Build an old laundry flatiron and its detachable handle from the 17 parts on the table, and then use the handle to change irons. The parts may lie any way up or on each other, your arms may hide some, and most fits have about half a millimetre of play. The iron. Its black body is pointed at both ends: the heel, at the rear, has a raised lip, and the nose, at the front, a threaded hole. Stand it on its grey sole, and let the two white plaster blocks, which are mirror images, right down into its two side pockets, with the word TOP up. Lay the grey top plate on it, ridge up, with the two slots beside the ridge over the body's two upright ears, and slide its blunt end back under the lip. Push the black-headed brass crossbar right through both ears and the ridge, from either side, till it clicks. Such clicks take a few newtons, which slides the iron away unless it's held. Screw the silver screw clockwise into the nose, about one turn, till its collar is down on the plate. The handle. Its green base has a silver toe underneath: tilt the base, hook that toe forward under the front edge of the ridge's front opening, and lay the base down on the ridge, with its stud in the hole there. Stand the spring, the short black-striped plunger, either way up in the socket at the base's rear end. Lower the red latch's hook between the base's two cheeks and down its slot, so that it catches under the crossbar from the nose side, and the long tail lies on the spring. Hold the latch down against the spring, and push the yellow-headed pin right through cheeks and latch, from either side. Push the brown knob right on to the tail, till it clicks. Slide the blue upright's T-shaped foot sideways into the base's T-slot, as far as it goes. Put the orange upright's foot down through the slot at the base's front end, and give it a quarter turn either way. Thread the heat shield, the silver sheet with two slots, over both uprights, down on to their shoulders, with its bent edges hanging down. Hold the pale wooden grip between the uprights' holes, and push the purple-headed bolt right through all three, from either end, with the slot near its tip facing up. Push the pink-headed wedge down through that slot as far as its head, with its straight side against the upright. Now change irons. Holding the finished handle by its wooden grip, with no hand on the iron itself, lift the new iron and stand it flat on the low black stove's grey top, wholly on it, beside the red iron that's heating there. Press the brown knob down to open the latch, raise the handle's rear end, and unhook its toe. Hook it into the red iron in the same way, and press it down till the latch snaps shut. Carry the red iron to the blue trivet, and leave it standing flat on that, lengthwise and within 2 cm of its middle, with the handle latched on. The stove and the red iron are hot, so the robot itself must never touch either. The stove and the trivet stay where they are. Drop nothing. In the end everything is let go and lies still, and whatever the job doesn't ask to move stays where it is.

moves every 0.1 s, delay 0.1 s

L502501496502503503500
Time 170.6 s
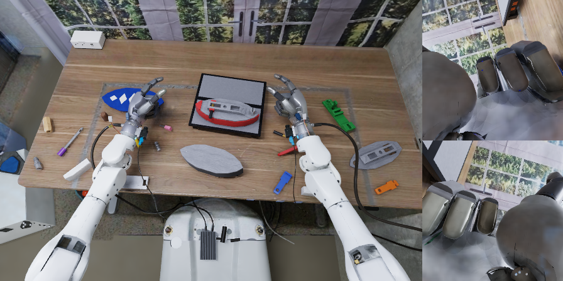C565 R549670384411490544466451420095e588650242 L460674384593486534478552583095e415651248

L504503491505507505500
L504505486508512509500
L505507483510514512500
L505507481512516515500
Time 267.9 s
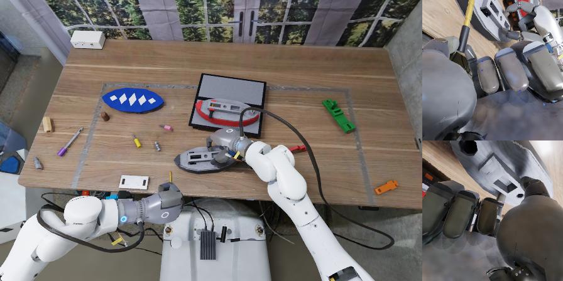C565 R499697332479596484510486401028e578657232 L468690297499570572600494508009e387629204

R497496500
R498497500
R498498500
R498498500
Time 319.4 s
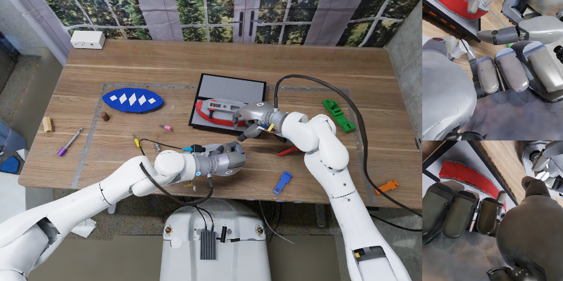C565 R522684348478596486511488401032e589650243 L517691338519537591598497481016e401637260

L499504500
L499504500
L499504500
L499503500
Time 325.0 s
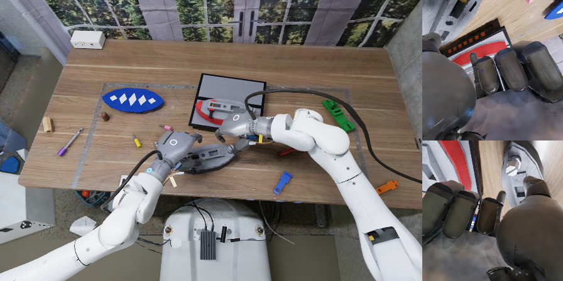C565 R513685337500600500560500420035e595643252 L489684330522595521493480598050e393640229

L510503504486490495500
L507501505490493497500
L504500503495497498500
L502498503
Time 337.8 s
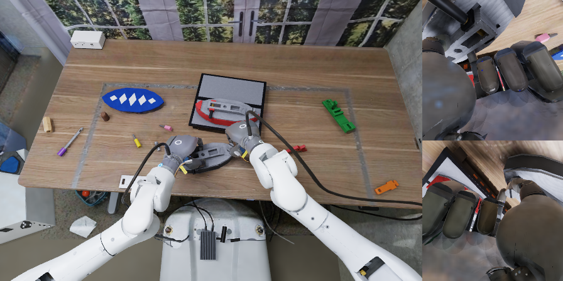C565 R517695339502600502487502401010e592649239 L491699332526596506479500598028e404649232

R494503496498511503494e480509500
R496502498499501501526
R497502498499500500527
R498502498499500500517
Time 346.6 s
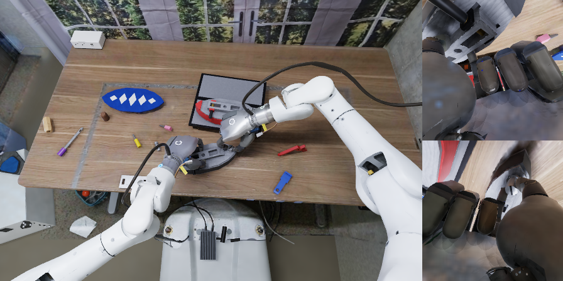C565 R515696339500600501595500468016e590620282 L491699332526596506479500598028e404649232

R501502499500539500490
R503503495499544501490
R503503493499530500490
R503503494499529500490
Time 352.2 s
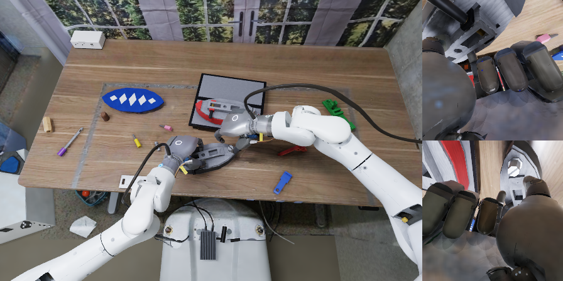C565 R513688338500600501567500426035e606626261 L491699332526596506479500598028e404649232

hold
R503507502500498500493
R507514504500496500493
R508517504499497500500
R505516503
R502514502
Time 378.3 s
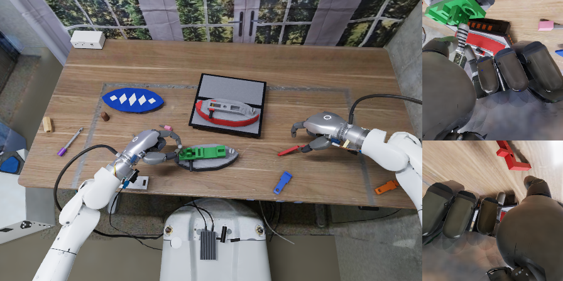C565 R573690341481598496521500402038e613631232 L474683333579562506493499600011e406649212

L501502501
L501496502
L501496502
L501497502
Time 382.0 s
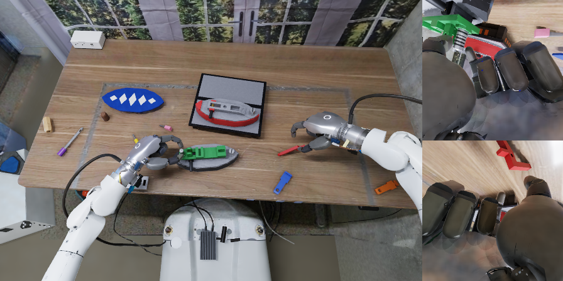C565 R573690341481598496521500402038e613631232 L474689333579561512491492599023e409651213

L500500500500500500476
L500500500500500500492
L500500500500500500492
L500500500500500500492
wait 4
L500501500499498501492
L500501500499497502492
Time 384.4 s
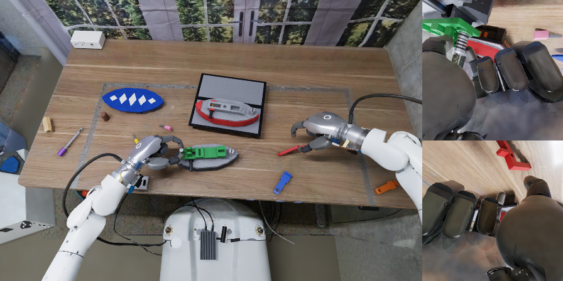C565 R573690341481598496521500402038e613631232 L474690333577562511491493599022e408651212

hold
L500498501
L500498501
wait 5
L500499500500500500475
L500500500500500500475
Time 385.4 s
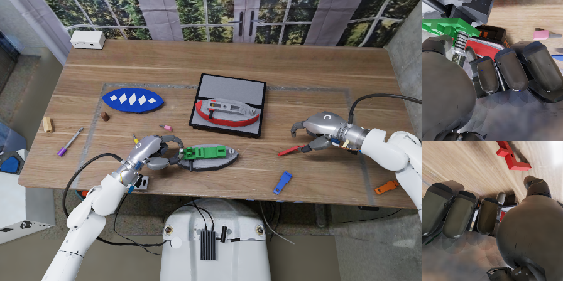C565 R573690341481598496521500402038e613631232 L474690333577562511491493599017e408651212

L500500500500500500492
L500501500500500500492
L500501500500500500492
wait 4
L500500500501498499492
L500501500502496498492
L500502499501498498492
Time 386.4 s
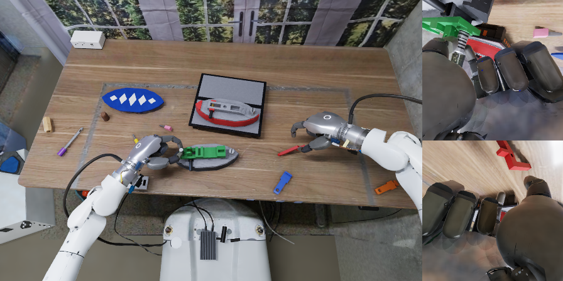C565 R573690341481598496521500402038e613631232 L474689333578562513490492599011e409651212

L500502499501501498492
L500502499
hold
hold
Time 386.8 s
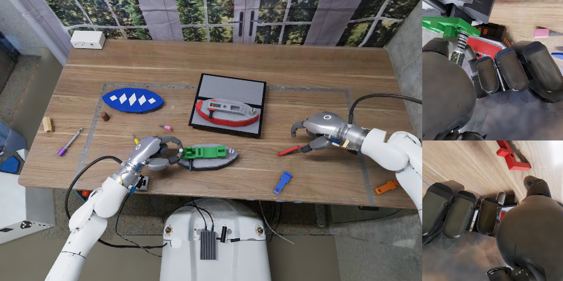C565 R573690341481598496521500402038e613631232 L474690333579560514489490599011e410652212

hold
L500501500
L500500500
L500500500500500500517
L500499500500500500517
L500499500500500500511
hold
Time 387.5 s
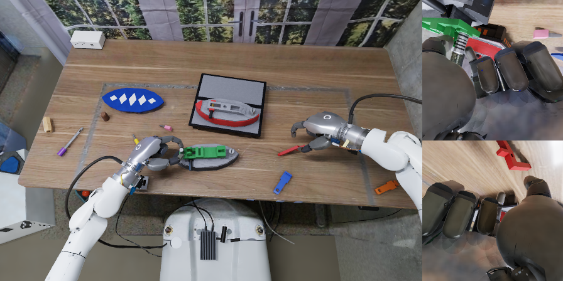C565 R573690341481598496521500402038e613631232 L474690333579560514489491599022e410652212

hold
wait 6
R502508500500500500493
R504515500500501500493
R504521500500501500495
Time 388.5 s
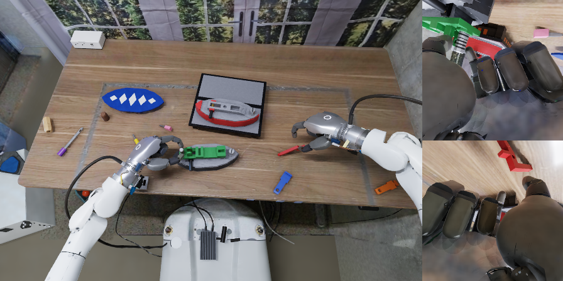C565 R574691342481598496520500402032e613631232 L474689333579560514489490599023e410652212

R503522500
R501519499
R499514499
R498512499499500500492
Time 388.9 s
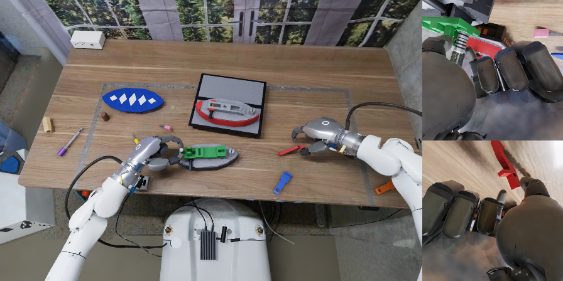C565 R575699342481598497520500402028e611633233 L474689333579560514489490599023e410652212

R498512499499500500492
R498507500
R498502500
R499500500501500500482
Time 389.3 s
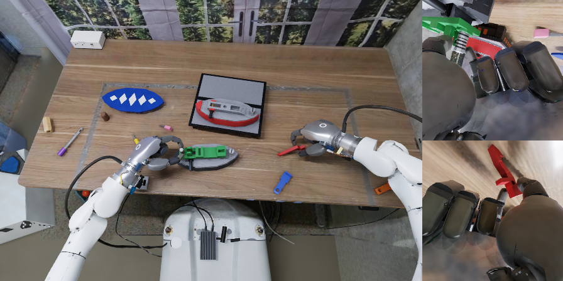C565 R575703342481598496519500402019e610634234 L474689333579560514489490599023e410652212

R499500499500500500482
R499501499500500500495
hold
hold
hold
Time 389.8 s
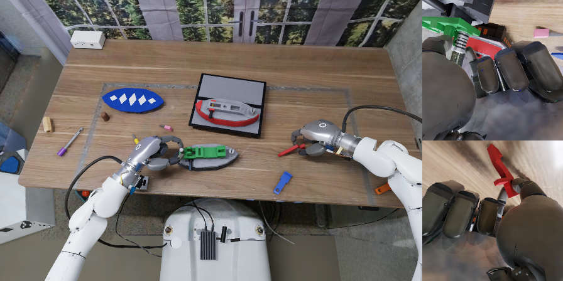C565 R575703342481598496519500402007e610634234 L474689333579560514489490599023e409652212

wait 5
R500491500 L495492499
R500481500 L491483498
R491469500501501501496 L489474503493500498500
R482464500501502501496 L491470507486500495500
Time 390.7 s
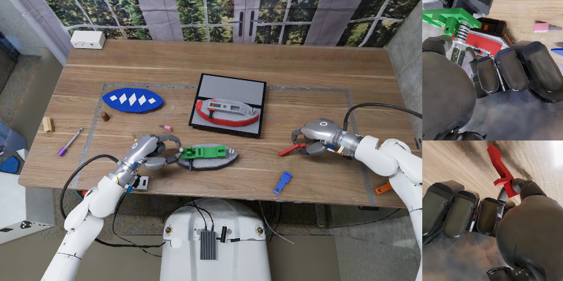C565 R574698341481598496519500402007e611634232 L472685332580559512490493599023e408650211

R465465497502503502496 L497472512481501493500
R453466496502504502496 L503478515477502492500
R444466493503504505496 L505479518475502491500
R443465495505505506496 L505477519475501491500
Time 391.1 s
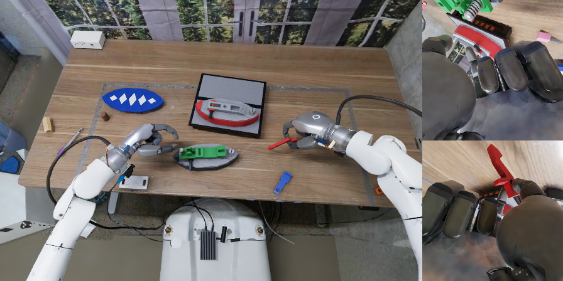C565 R560685341478598499513502401007e610636226 L472676336586550493493526596023e405649215

R444469497507506508496 L505477519476501491500
R441470498509505511496 L505476519476502491500
R440474499511505514496e477519484 L505478520475502491500
R439475501512505515496e474519485 L504479521475501491500
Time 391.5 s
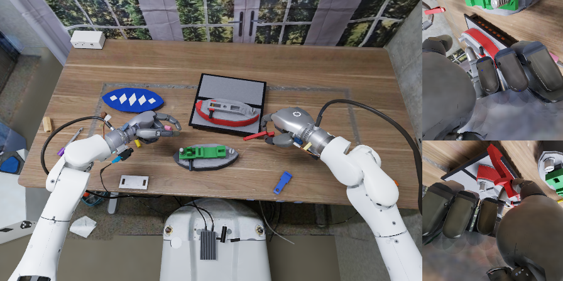C565 R538672341467593513502515401007e601644219 L474668342592531475501561579023e403648230

R439478500512504517496 L505479521475501491505
R438477501513502518496 L505479521474502491505
R445480503511501517496 L508480518477501492500
R451483504510500516496 L510482516480501493500
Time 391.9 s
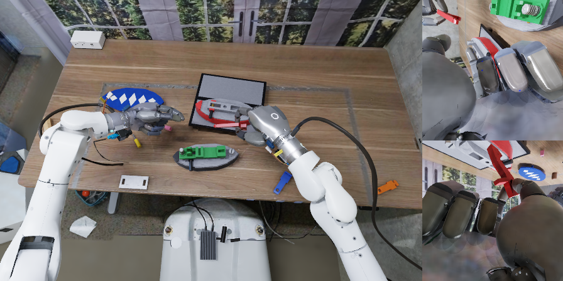C565 R515662343448579533491533406007e590651214 L476661348594506465513585551027e404644249

R463487504508500512496 L517489506489501495500
R472491502505500508496 L520495499496500499500
R485495502503500504496 L514499496e502501501
R494498501 L506499498
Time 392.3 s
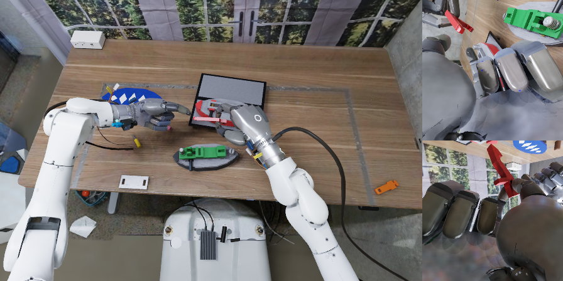C565 R502657345438567541484540410007e581656214 L482657350593496465518591538027e407642257

hold
hold
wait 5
L506501498499499499500
L512501495499497498500
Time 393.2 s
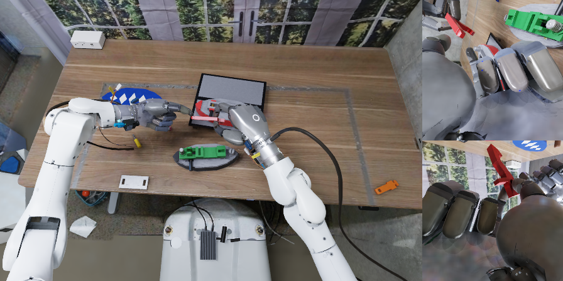C565 R502657345437566541484541410007e580656215 L483657350594497465518591538027e407642257

L517500492499497497495
L517501491498497497495
L514500493499498497493
L512499494499499498494
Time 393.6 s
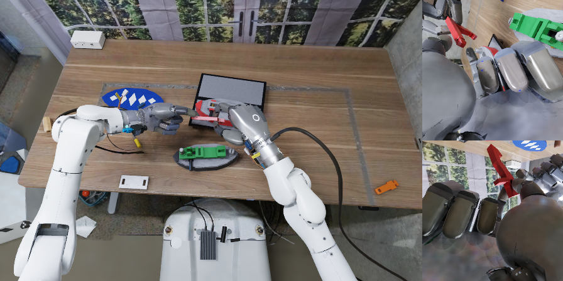C565 R502657345437566541484541410007e580656215 L488658348595494469518591537023e410646254

L506499497
L503498498e497498500
L501499499500500500483e496498500
L499501500500500501483
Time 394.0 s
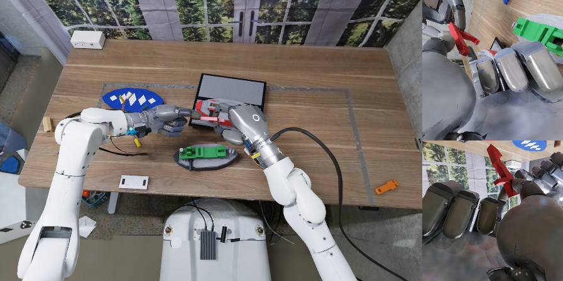C565 R502657345437566541484541410007e580656215 L491657347595492470519591536013e411647253

L500501500500500500495
L500501500500500500495
L500500500500500500495
hold
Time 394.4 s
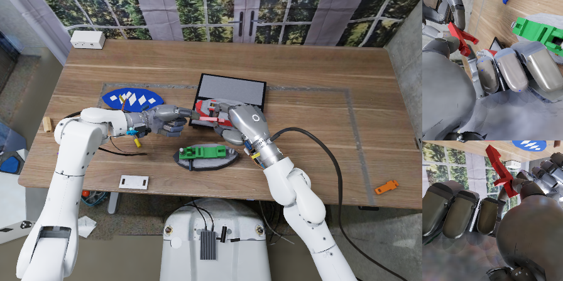C565 R501657345437566541484541410007e580656215 L491657347595492470519591537008e411647253

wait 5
R500499500500500500522
R500499500500500500522
R500500500500500500513
hold
hold
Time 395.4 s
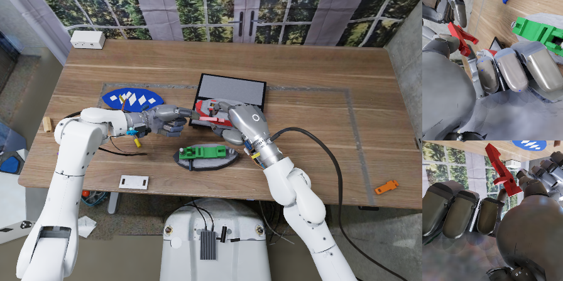C565 R501656345437566541484541410024e581656215 L491657347595492470519591537008e411647253

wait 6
R507493496 L492499504501501500495
R513486491 L483498508502501500495
R515488479506498499500 L470495515503500502495
R514494469512497499500 L461493519504500503495
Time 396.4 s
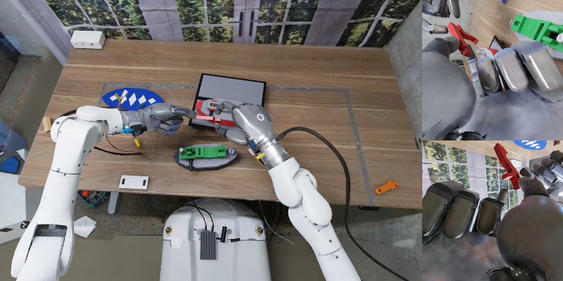C565 R505653343437565542485543411024e583655212 L486657348595493468520591537008e408644255

R500516464518494496505 L451491524501499504495
R487533462522492493505 L446490524497498504495
R472544469520489489500 L444488524493496505495
R462543477519488486500 L443488524491495506495
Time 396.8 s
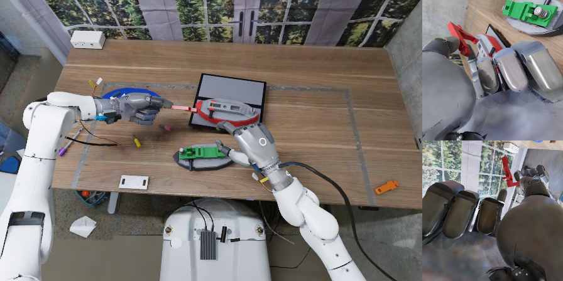C565 R503658330438556554497568427027e587651207 L467654356595496469515592535008e400635260

R457534486519487485500 L443487518487493507495
R454532490518487484500 L443486512483492508495
R453530494518487482500 L456487500482492507495e479455512
R451528495518487482500 L468489491483492506495e481460505
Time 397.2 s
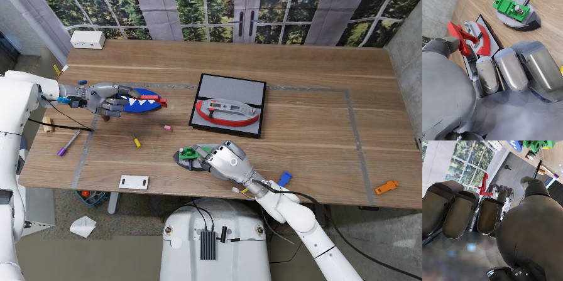C565 R487674324442555559527582450027e586654217 L445649361598499479504599516008e392620267

R451525498517487482500 L478495489486494506495
R451525499517487481500 L485496492490496504495
R452522502517487480505 L494497496495499502495
R453521504516487480505 L494502500
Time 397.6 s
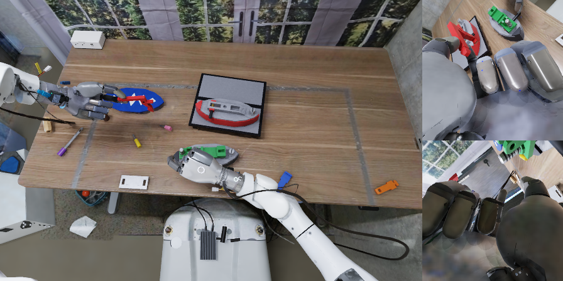C565 R469686323447556564557579478028e581655232 L437646357599501486499600498008e387608268

R455519507515487479505
R456518509514487478500
R459514514514487478500 Le496492498
R460512517514487477500 Le495491498
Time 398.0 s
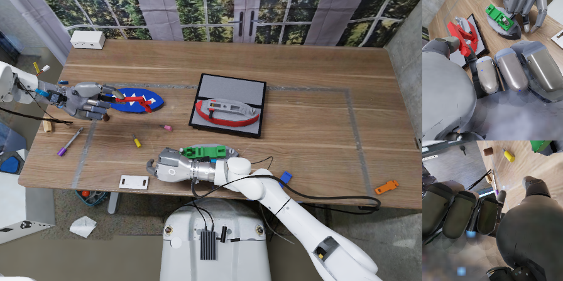C565 R452696327454559567581558505033e573653250 L437647357599502486498600497008e386606269

R464510522513488476500 L497501501
R465507525512488476500
R469506526512489477500 L502499500
R471505525511490478500
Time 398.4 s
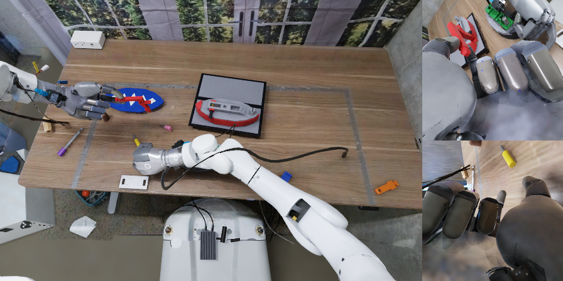C565 R439701336463561570593526526033e558645271 L436647357599503486497600497008e385604268

R478505519508493482500 Le495490498
R484503514506495487500 Le495489497
R494504508504497492500 L496502500
R499502502501498497500e495491506
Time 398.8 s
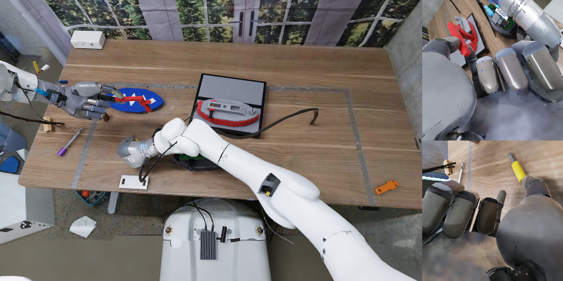C565 R431703343470561574593502536033e543634282 L436647357599503486496600497008e385602268

R500502499
hold
hold
R499500498
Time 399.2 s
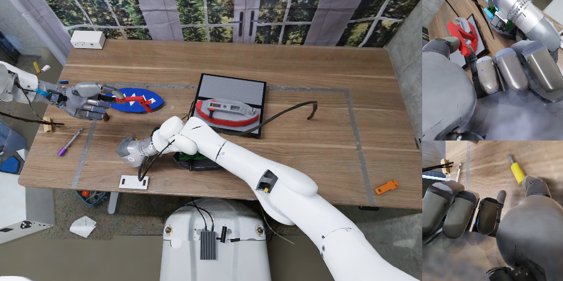C565 R431703344471561574593500537033e541632283 L437647357599502486497600497008e385602268

R499500498
hold
hold
hold
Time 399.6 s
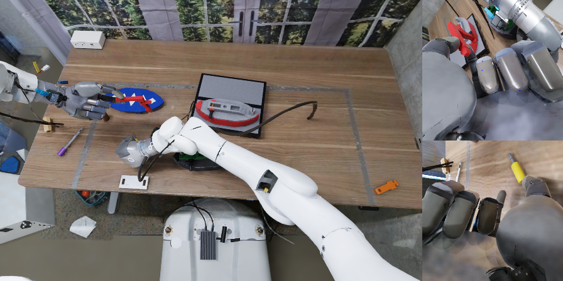C565 R431703343471561574593500537033e541632283 L437647357599503486497600497008e384602268

hold
R498505506500501500496
R497511512500502500500
R498514513
R499514511
R499513509500501499492
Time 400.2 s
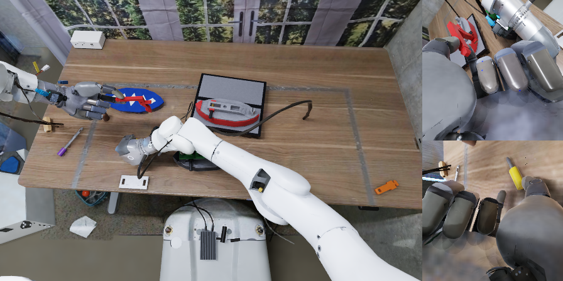C565 R429707347471561574593501536032e537630283 L437647357599503486497600497008e384602268

R500512507500501499492
R501508504
R501504502
R502502502501500499478
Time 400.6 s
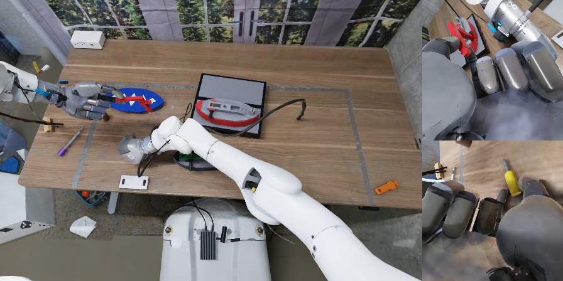C565 R428710349472561574594501535023e532628283 L437647357599503486497600497008e384602268

R502502501501500499478
R502501501500500500493
R502501501500500500493
R501501501500501500493
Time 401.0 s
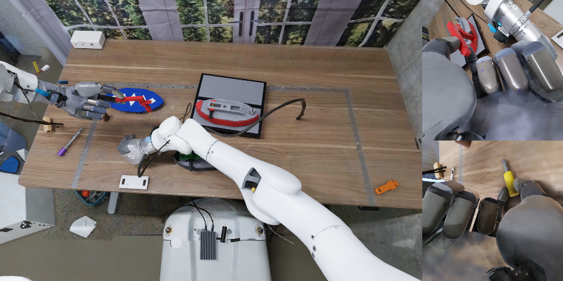C565 R428710349472561574594500535010e532628283 L437647357599503486497600497008e384602268

hold
hold
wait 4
R500490499
R501480499
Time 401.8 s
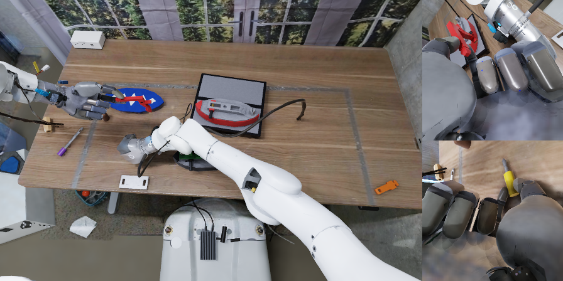C565 R429710349473561575594500534010e534629283 L437647357599503486497600497008e384602268

R501468491504501509493 L505505495503500498495
R501462481507502517493 L509509489505501496495
R514469462506504520493 L517517479506502494495e488509471
R520471450506506522493 L523521472506502494495e487509466
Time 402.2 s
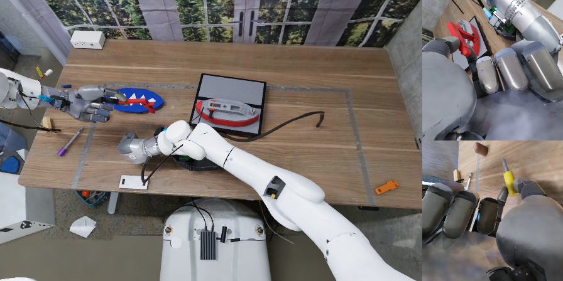C565 R432699345468552579594510532010e549637278 L440647355599498486502600503008e383605263

R532474448503507516493 L530528466502501499495
R539476448500508510493e560517455 L539526463
R544473455498509506493e556505461 L543525466497501503495
R545475457497509503493 L542529470494500506495
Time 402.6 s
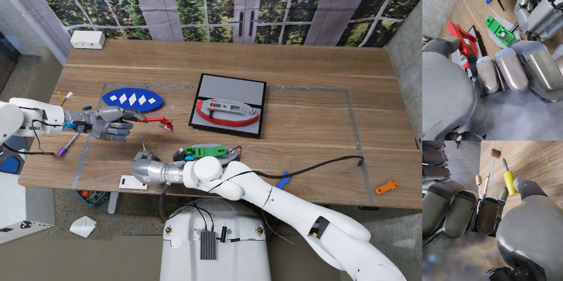C565 R446689327469543585594527521010e575649260 L453656343599497485504600506008e379609252

R550479462496510500493 L538528476494500505495
R553482467496511498493 L532526481495501504495
R558491478495512493493 L518523490497501503495e503505504
R561498487493513489493 L509520494e500500502
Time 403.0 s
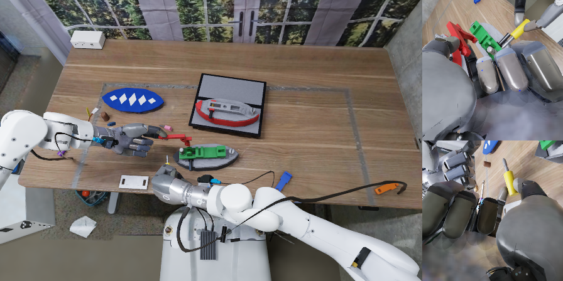C565 R468683313484549586597525504010e592647246 L467667335599503486497600499008e381615251

R558503500493512487493 L501512498
R552506508494511486493e514488506 L500505498
R540505511496508489493e508491509
R528501510498505492493
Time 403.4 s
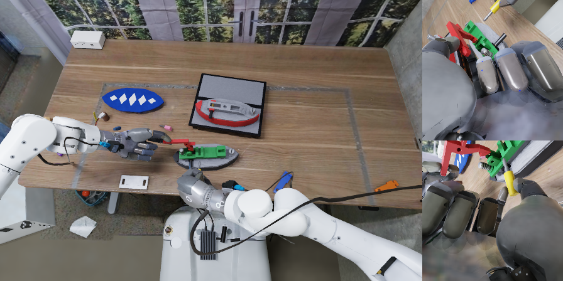C565 R490687310508560580599506486010e600643243 L468671334599503485497600498008e382615252

R514499507499503496493
R503497505
R499497503
R499497503
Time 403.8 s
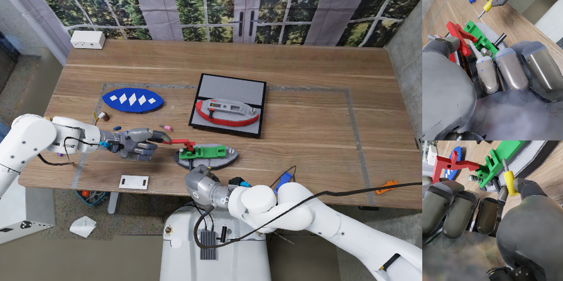C565 R496688312514561578599500483010e601641244 L468671334599503485496600498008e381615252

R499498503
R499498503
R500498502
hold
hold
